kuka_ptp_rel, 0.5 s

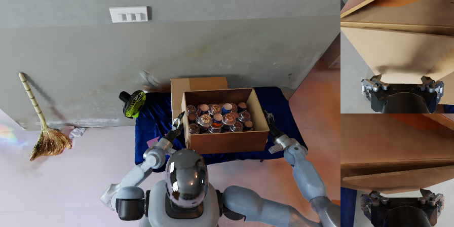R joints 12 -18 -59 104 -7 30 23, 498 -440 342, 90 44 0, 1 -4 100, 104. L joints 42 -63 5 -138 65 23 39, 473 -32 340, 85 -53 1, -1 -4 -100, 104. Camera -171 47 1320, 56 0 -83, -1 -100 -1

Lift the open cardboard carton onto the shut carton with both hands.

R: PTP_REL {A1 1.22, A2 10.40, A3 3.23, A4 -5.88, A5 2.40, A6 -4.06, A7 -5.28}
L: PTP_REL {A1 -5.24, A2 -1.81, A3 -6.07, A4 9.92, A5 -7.12, A6 -7.47, A7 -1.90}
